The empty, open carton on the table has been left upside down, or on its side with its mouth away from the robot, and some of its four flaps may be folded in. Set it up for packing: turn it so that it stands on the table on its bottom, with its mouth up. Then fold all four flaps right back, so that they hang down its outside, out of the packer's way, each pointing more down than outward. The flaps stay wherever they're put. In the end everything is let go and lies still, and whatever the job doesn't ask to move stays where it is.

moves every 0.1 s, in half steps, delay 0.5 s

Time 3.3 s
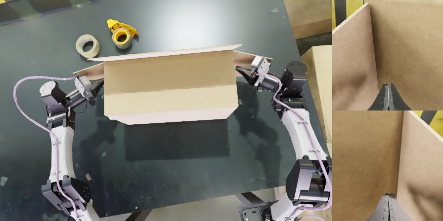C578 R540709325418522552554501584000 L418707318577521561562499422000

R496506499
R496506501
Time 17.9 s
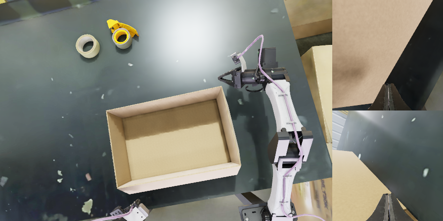C578 R532732325410542513542577547000 L448729204532576557566525430000

R491512489496496503500 L495492507506496501500
R491506491 L495492507506496501500
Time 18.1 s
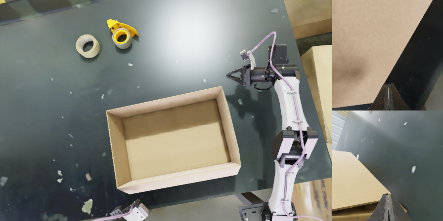C578 R536732324410542512543578546000 L448730204532576557566525430000

R491506491 L495492507504496501500
R491506493 L495492507504496501500
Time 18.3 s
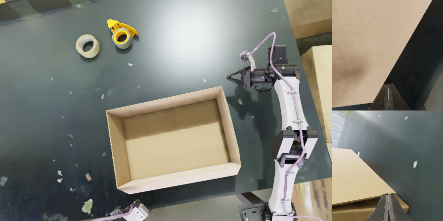C578 R535733323410542511542579545000 L448730204532576557566525430000

R491506493 L495492507504496501500
R491506491 L495492505506496501500
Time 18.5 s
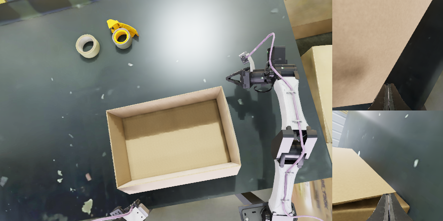C578 R535733323410542510542579545000 L448730204532576557566525430000

R491506493 L495492505506496501500
R491506493 L495492507506496501500
R491506493 L495492507504496501500
R491506493 L495492507504496501500
R491506493 L495492505504496501500
R493506493 L495492505506496501500
R495506495 L495492505506496501500
R498508498 L495492507506496501500
R500506498 L495492507504496501500
R500504500 L495492507504496501500
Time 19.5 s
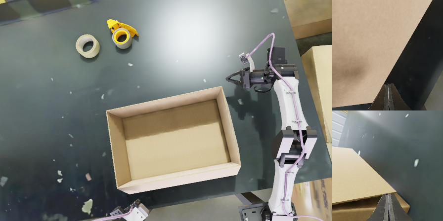C578 R534733322410542510541579545000 L448730204532576557566525430000

R500504500 L495492507504496501500
R500504500 L495492505506496501500
